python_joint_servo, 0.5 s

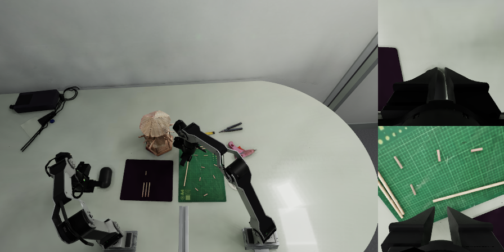R joints 37 133 107 -61 -5 -28, 357 -5 51, -2 9 -100, -90 42 5, 20. L joints 36 85 54 -59 -1 36, 192 428 95, -1 0 -100, 2 100 0, 12. Camera -106 -19 1015, 56 0 -83, -2 -100 -2
right.servo_j([0.647, 2.324, 1.864, -1.061, -0.082, -0.487])
right.gripper.move(0.020)
left.servo_j([0.623, 1.483, 0.938, -1.026, -0.010, 0.636])
left.gripper.move(0.012)

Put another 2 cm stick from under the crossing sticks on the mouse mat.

right.servo_j([0.577, 2.403, 1.990, -1.136, -0.041, -0.713])
